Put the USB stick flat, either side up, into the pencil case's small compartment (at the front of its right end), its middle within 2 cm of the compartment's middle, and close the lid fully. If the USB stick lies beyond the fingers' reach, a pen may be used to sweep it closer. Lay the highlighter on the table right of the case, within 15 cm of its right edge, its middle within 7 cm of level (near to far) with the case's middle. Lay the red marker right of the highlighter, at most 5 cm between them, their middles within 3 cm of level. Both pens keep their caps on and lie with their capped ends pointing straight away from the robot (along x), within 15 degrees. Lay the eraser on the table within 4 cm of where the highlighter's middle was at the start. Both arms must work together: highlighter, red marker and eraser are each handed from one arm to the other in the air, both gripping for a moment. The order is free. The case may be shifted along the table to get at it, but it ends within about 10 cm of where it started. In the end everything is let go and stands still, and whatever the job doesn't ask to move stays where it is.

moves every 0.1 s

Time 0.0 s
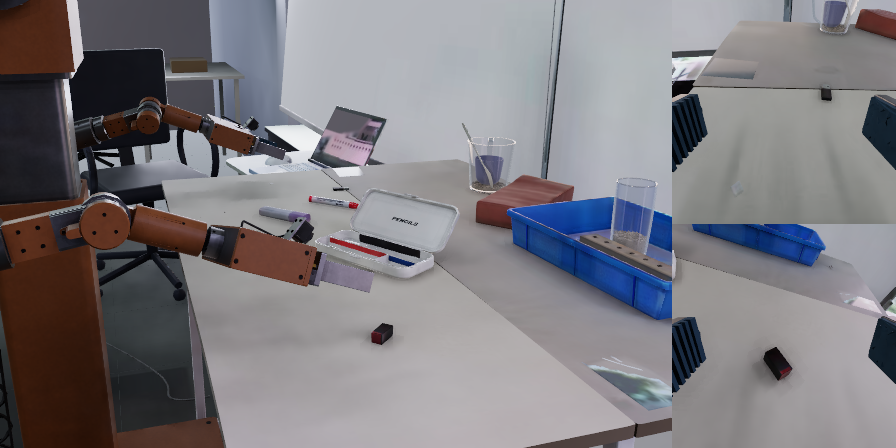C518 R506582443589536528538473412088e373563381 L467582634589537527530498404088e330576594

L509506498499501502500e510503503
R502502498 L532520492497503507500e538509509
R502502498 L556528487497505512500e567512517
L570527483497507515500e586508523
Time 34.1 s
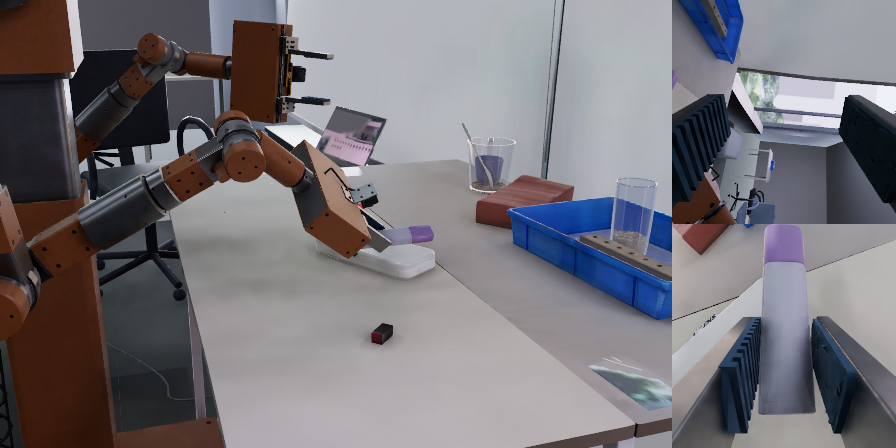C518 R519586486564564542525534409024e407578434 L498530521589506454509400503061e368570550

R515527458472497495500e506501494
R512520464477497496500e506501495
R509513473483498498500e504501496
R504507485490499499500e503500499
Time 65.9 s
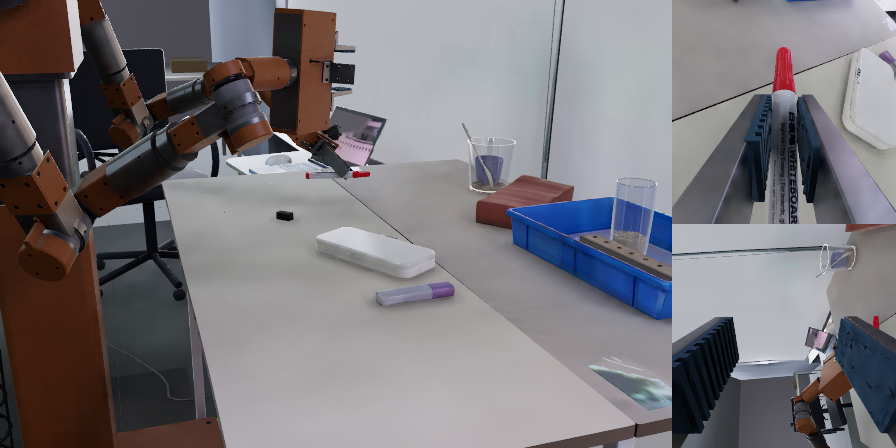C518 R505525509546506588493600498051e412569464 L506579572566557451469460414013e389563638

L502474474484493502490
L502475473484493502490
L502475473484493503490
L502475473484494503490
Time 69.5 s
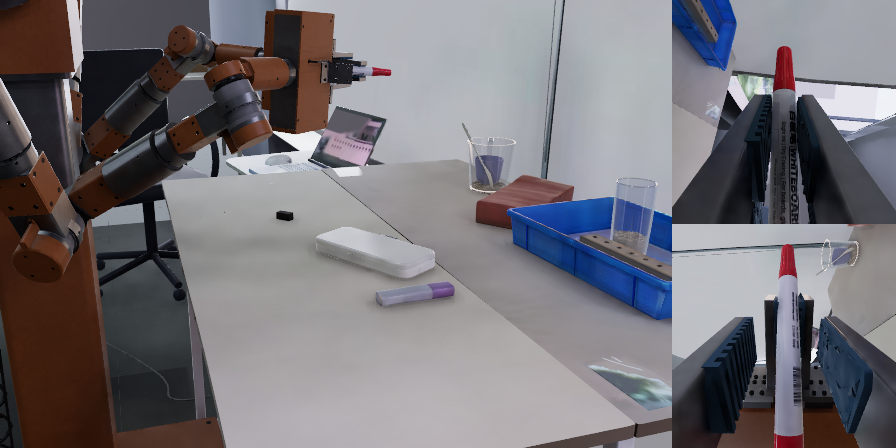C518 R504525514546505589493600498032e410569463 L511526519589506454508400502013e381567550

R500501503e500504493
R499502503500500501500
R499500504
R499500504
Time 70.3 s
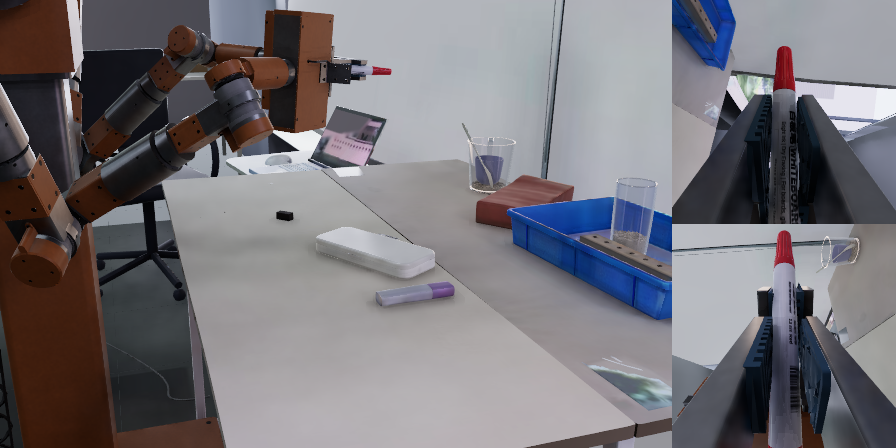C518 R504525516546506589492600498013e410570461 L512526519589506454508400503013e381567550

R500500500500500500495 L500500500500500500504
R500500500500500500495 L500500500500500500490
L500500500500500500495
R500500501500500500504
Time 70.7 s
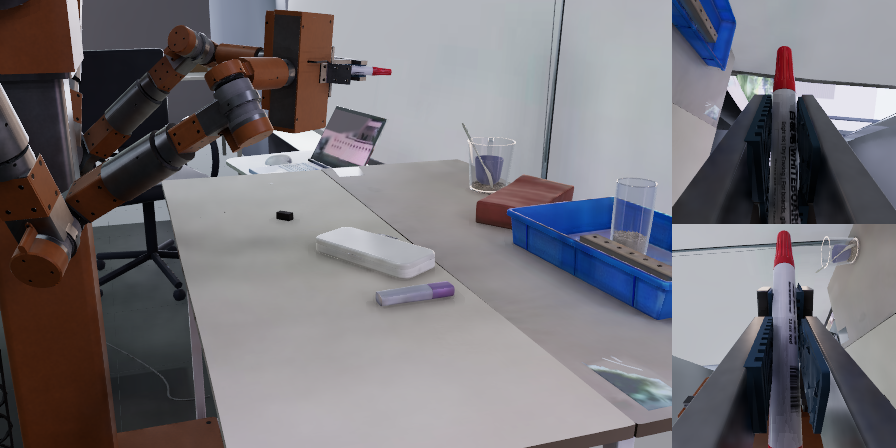C518 R504525516546506589492600498013e410570461 L512526519589506454508400503013e381567550

L500500500500500500495
R500500500500500500490
R500500500500500500504
L500500500500500500514
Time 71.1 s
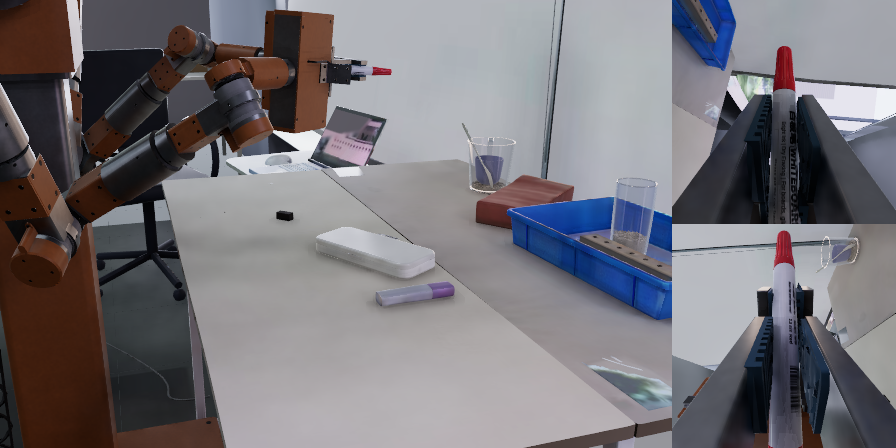C518 R504525516546506589492600498012e410570461 L512526519589506454508400503016e381567550

L500500500500500500512
L500500500500500500506
hold
hold
hold
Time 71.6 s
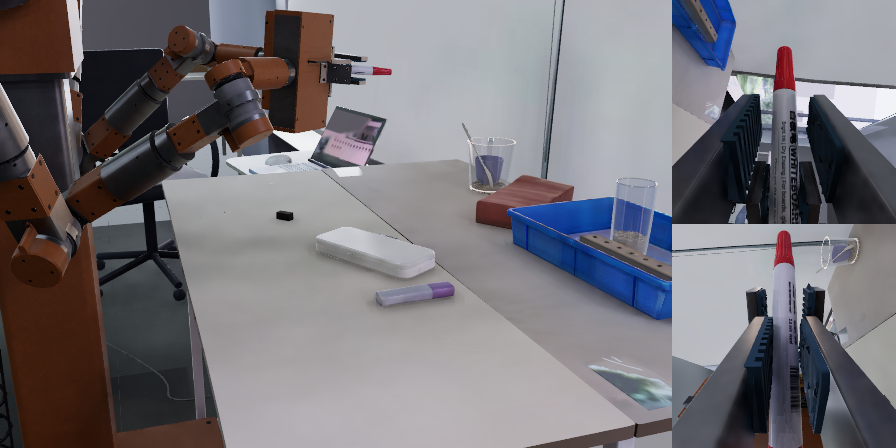C518 R504525516546506589492600498013e410570461 L512526519589506454508400503025e381567551

L495495505500500500525
L491490510499500501525
L490489511499500501516e505508520
L490488512e507510527
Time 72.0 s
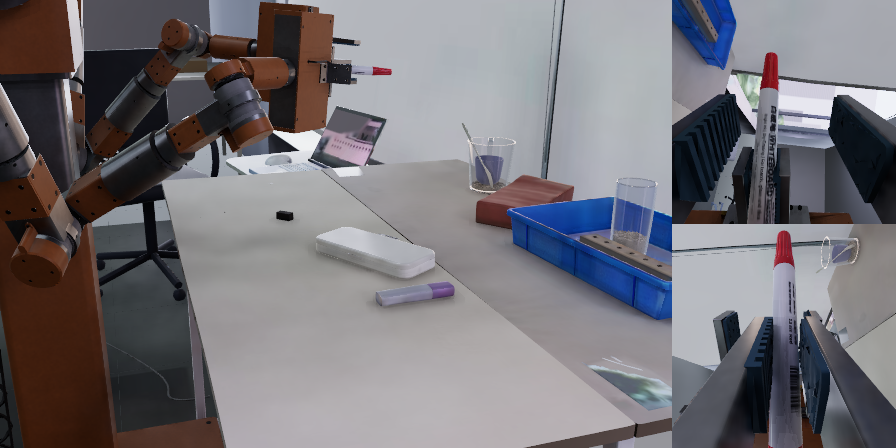C518 R504525516546506589492600498013e410570461 L508523523588507454510401504050e382568554

L494493507
L499499501
hold
hold
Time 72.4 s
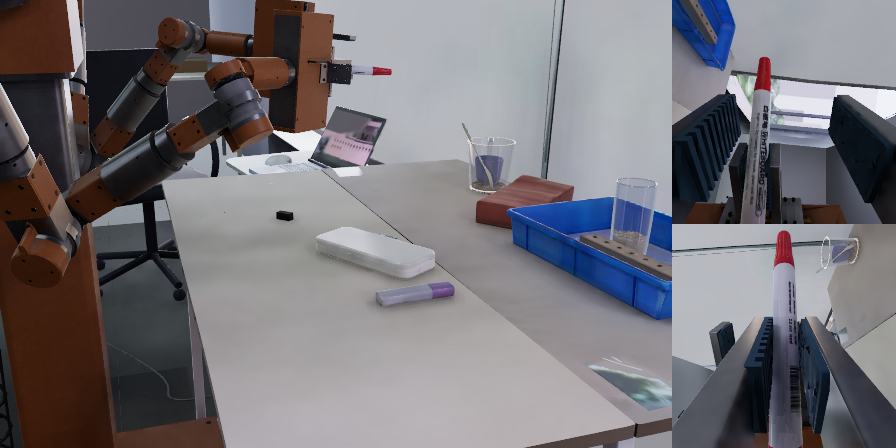C518 R504525516546506589492600498013e410570461 L507521524589507454509400503050e383570557

hold
R502504499498501499500e501501499
R508516495492502497500e501502495
R514531490485503494500e502504491
R520544484479505491500e501505487
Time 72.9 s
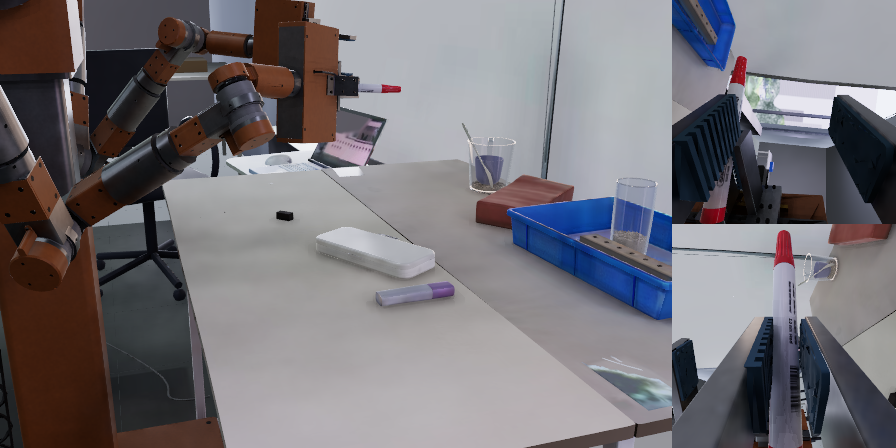C518 R509535513551516585498598482013e410571459 L507521524589507454509400503050e383570557

R523554477473505489500e500507484
R525562469468504489500e502507481
R525565461464503488500e502507480
R523565453461501488500e501507479
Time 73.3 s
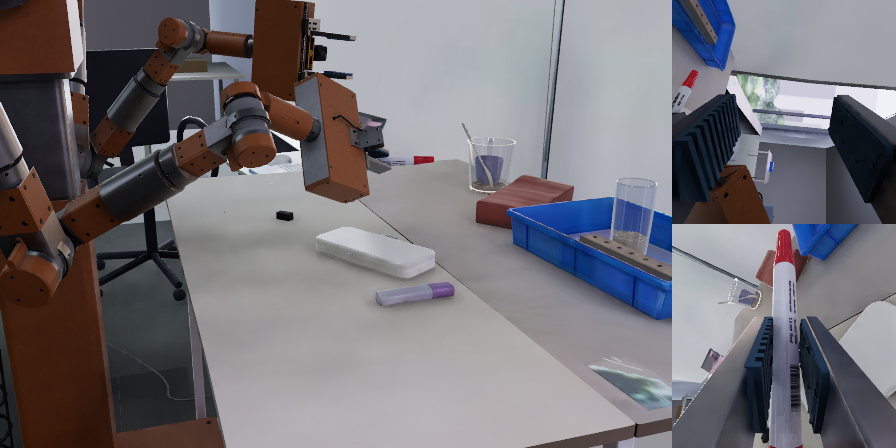C518 R520562499561544565514575436013e410574451 L507521524589507454509400503050e383570557

R521562447461499490500e502507478
R518555443462497492500e502506478
R514548443464496493500e501505480
R511539447467495495500e500504482
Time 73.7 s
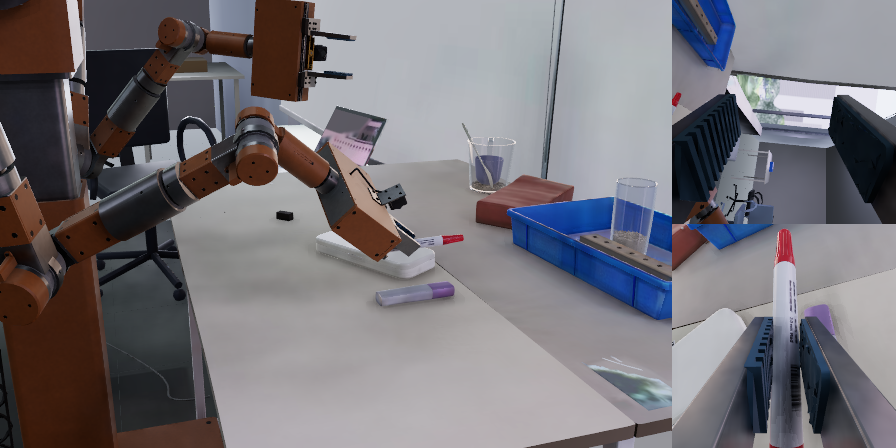C518 R528585475567565536525526407013e411577442 L507521524589507454509400503050e383570557

R507530455472495497500e501503484
R505519466480496498500e500502488
R502511479489498499500e500501493
R501504492496500500500e499500497
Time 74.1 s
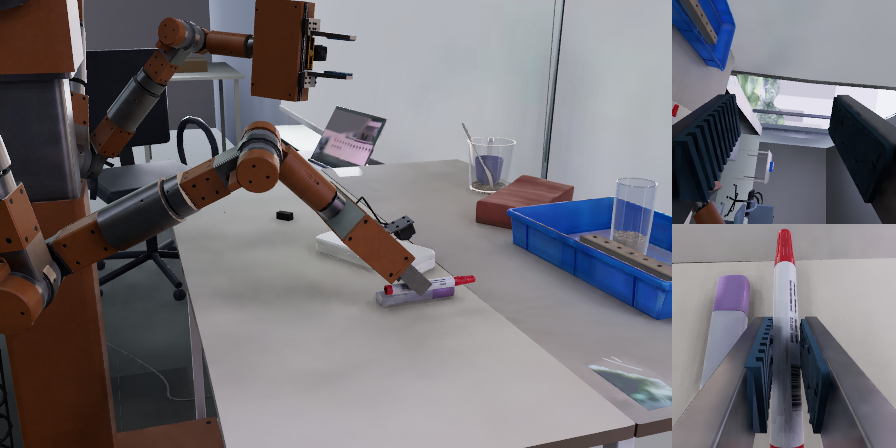C518 R530593462568570522530501405012e411577438 L507521524589507454509400503050e383570557

hold
hold
hold
hold
R500502500
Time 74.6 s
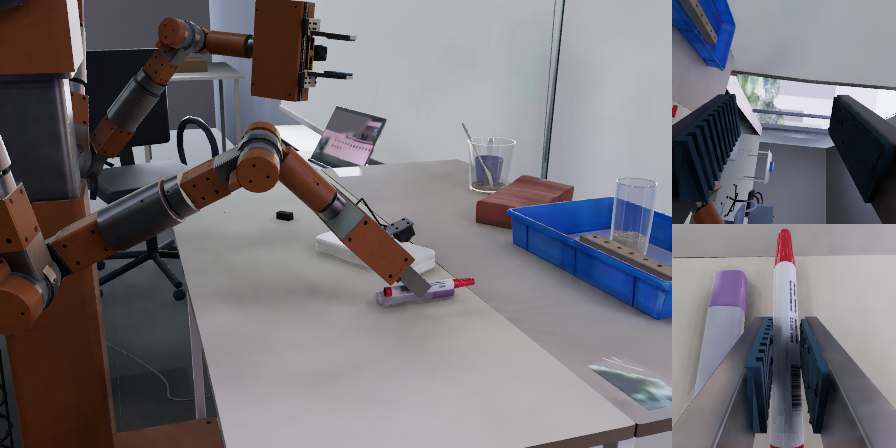C518 R530593462567571521530501405012e411578438 L507521524589507454509400503050e383570557

R500503501
R499504500
R499504500
R500503500
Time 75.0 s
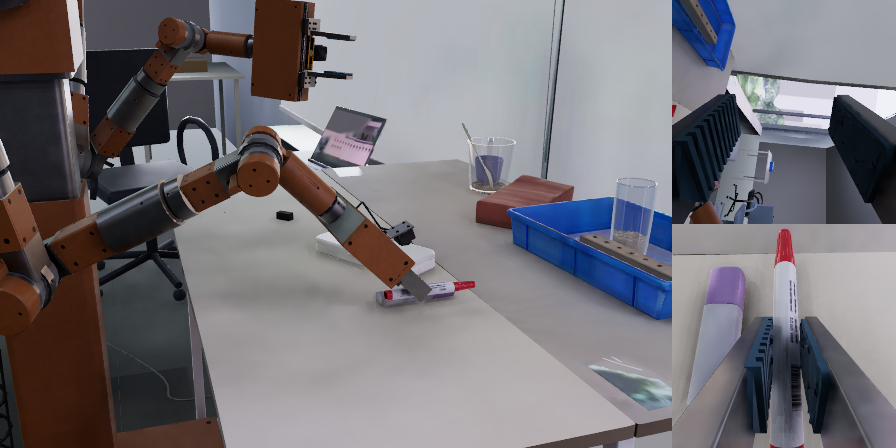C518 R530594462567571521530501404012e411578438 L507521524589507454509400503050e383570557

R500503500
R500504501
R500504501
R500504500
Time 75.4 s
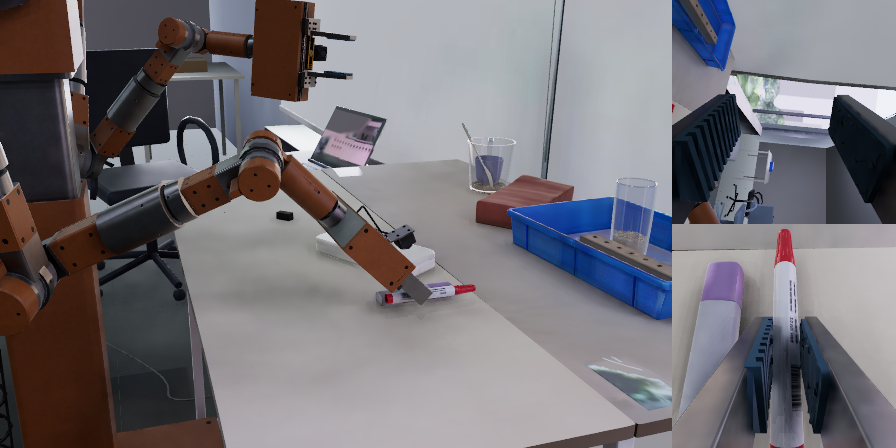C518 R530596462568571521530500404012e410578437 L507521524589507454509400503050e383570557

R499503500
R499503500
R500504500
R500504500
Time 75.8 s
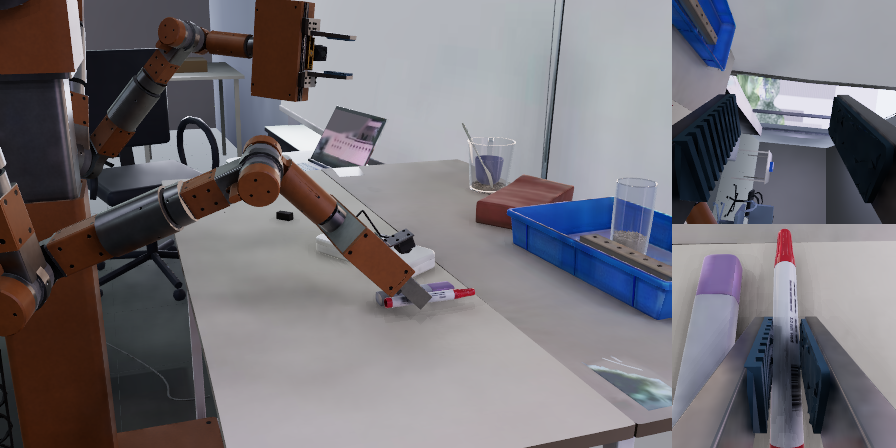C518 R530597462567571521529501404012e409578437 L507521524589507454509400503050e383570557

R500504500
R499503500
R499503500
R500503500
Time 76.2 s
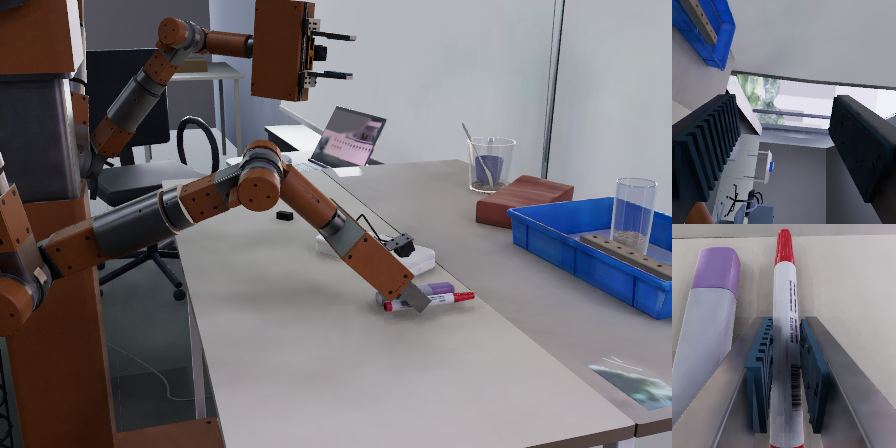C518 R530599462567571521529501404012e409578437 L507521524589507454509400503050e383570557

R500504500
R500504501
R500503500
R500503500
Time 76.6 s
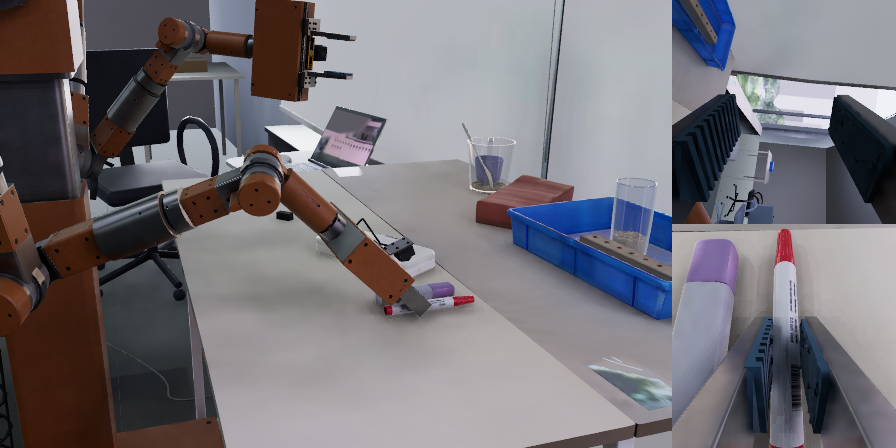C518 R530600462567571521529501404012e408578437 L507521524589507454509400503050e383570557

R499504500
R499504500
R500504500
R500500500
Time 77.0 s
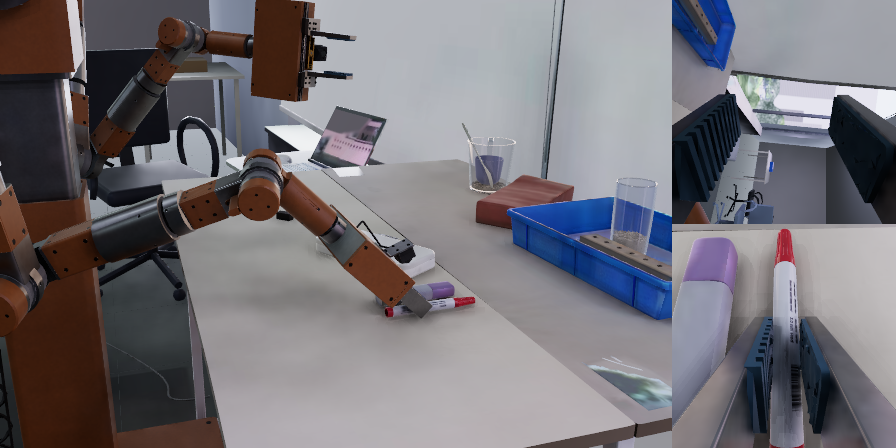C518 R530600463568570522530501404012e408578436 L507521524589507454509400503050e383570557

R500500500
R500501500
R500499500
R499499500
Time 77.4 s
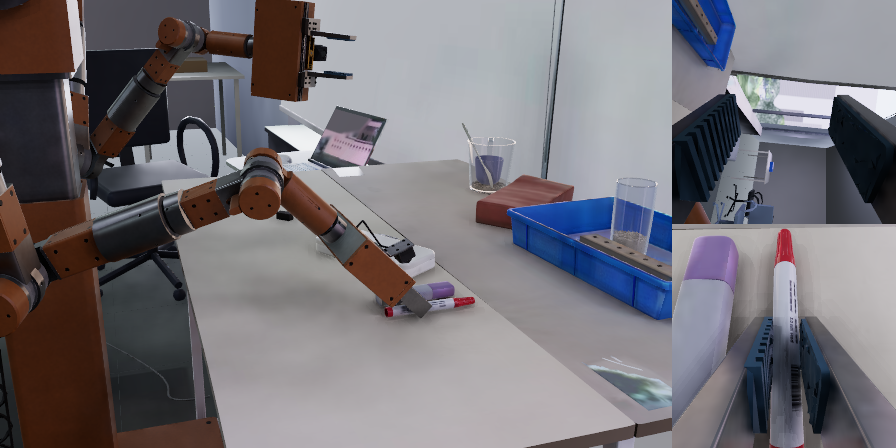C518 R530600463568570522530501405012e408578436 L507521524589507454509400503050e383570557

hold
hold
R500499499
R500497499
R500497500500500500515
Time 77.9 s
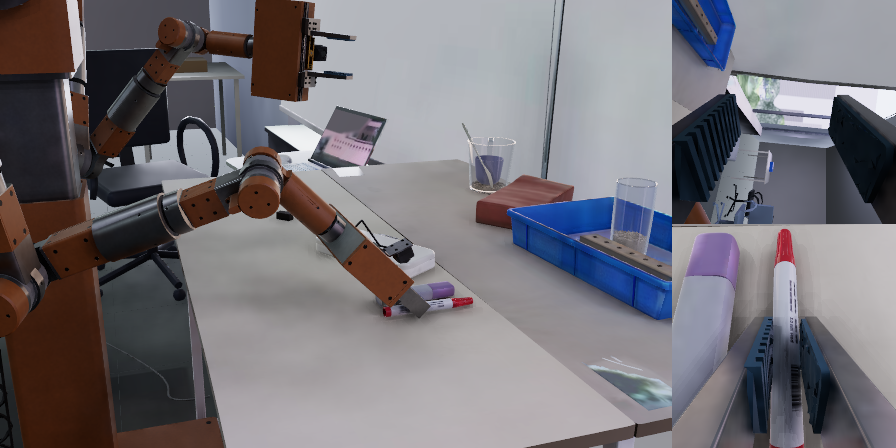C518 R530600463567571522530501405016e408578436 L507521524589507454509400503050e383570557

R500499500500500500515
R500500501500500500508
hold
hold
hold
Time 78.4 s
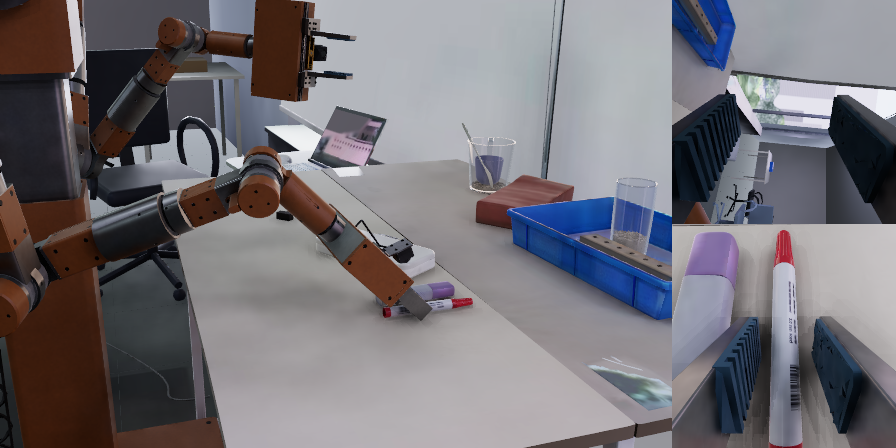C518 R530600463567571521530500405027e408578437 L507521524589507454509400503050e383570557

R499488499500500500533
R498477499500500500533
R492464498500500499523
R484456496500500499511
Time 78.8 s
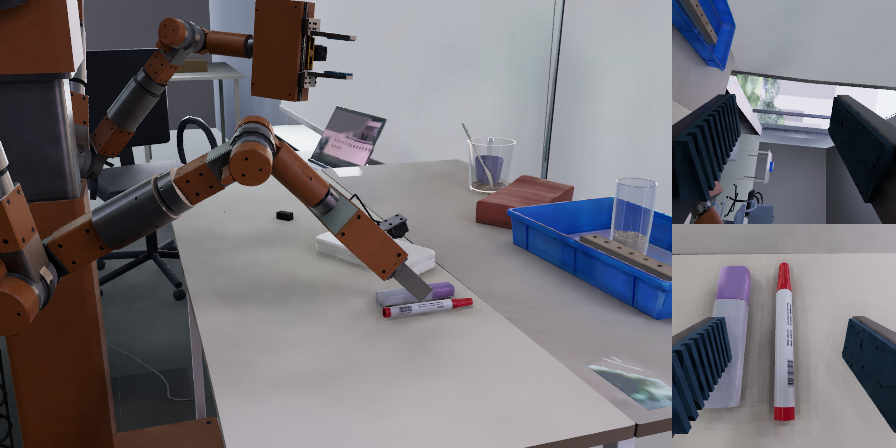C518 R526589461567571521530500405059e411578437 L507521524589507454509400503050e383570557

R485461496
R488469496
R495483498
R500496500
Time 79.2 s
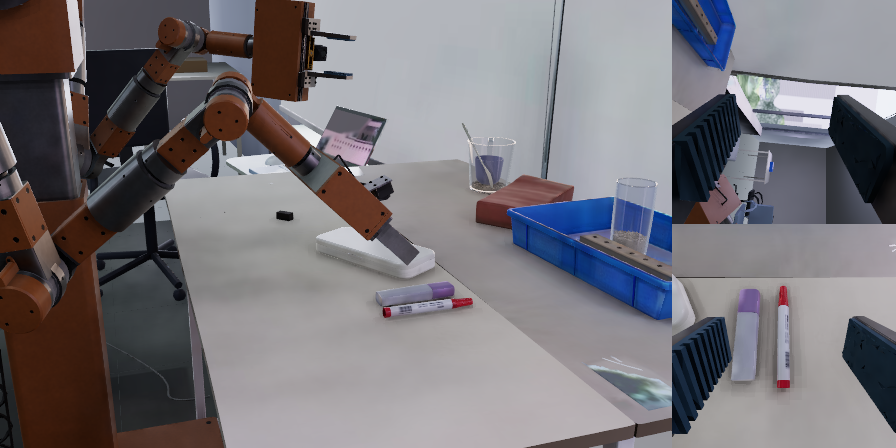C518 R523578460568570521530500405060e413577439 L507521524589507454509400503050e383570557

hold
hold
hold
hold
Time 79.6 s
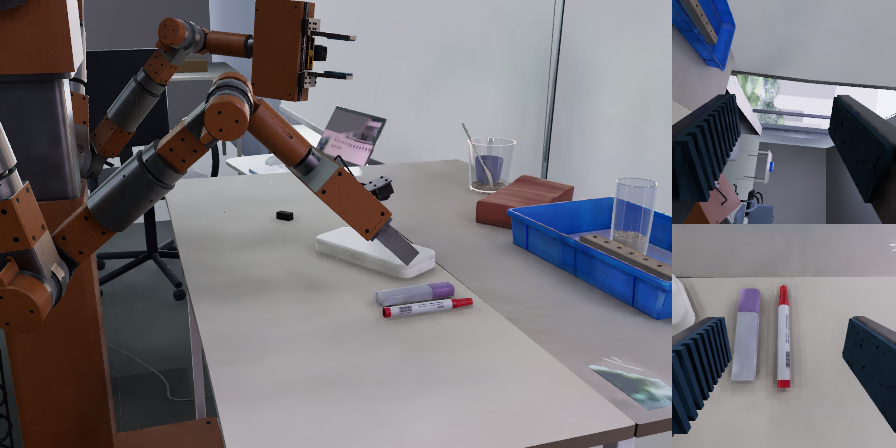C518 R523578460568570521530500405060e413577439 L507521524589507454509400503050e383570557

hold
hold
hold
hold
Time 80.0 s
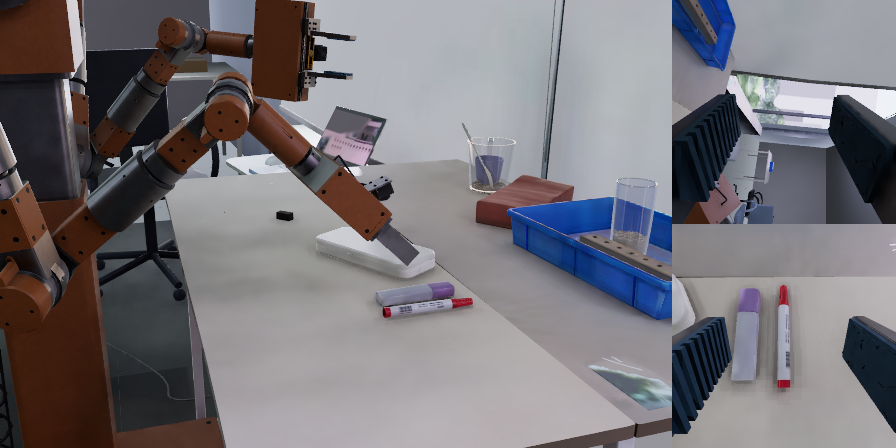C518 R523578460568570521530500405060e413577439 L507521524589507454509400503050e383570557

hold
hold
hold
hold
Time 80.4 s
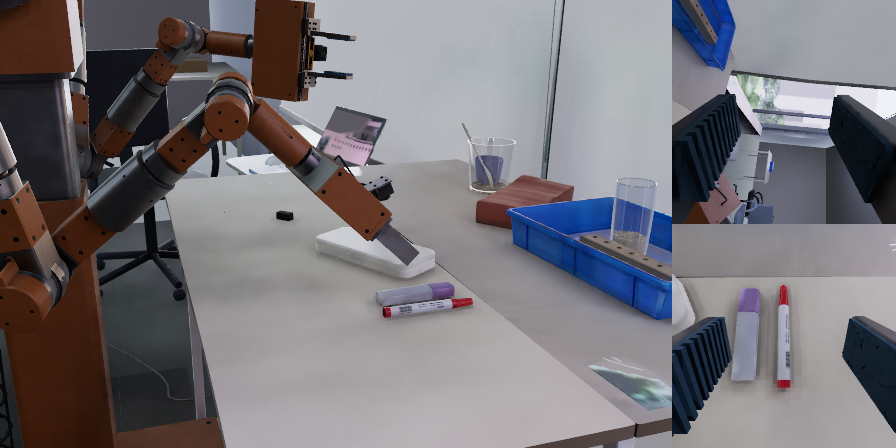C518 R523578460568570521530500405060e413577439 L507521524589507454509400503050e383570557

done
